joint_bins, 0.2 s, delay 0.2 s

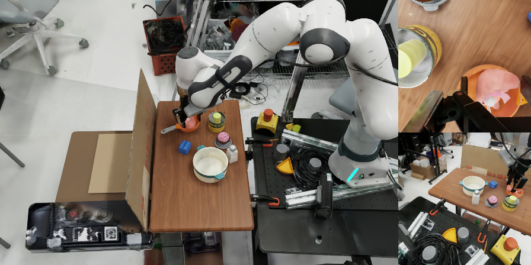R joints -2 30 -11 -114 7 142 38, 591 -139 52, -1 -1 -100, 83 56 -1, 64. Camera 492 858 1188, 4 -64 -77, -100 -7 0

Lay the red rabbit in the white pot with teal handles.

128 127 128 127 128 129 128 44
